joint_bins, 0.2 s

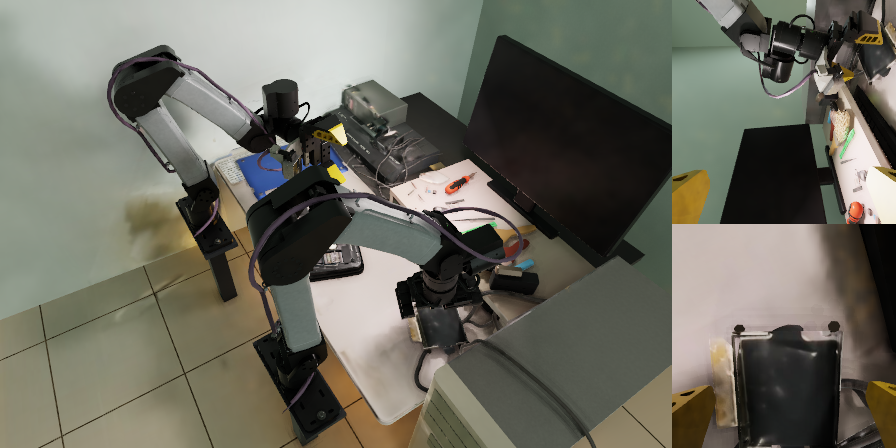R joints -14 87 51 -41 -9 -77, 289 -273 52, 25 10 -96, 88 -43 19, 94. L joints -11 75 24 49 67 90, 258 24 217, 20 -98 -1, -1 0 -100, 94. Camera -123 -568 787, 36 58 -73, 84 -53 -1

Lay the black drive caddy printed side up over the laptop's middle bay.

129 131 125 134 129 129 255 128 128 128 128 128 128 255
